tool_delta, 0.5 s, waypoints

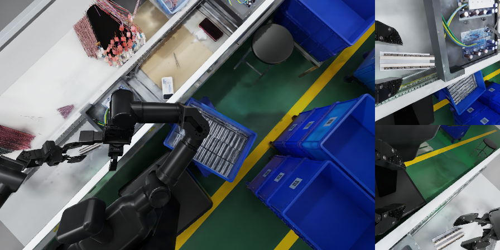R -339 857 -92, -39 73 -57, -22 52 82, 36. L -550 1003 -46, 57 81 13, 46 -18 -87, 28. Camera 1828, 0 100 9, 100 0 0

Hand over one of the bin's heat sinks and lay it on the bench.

R500500500500500500501 L352455552536514486472
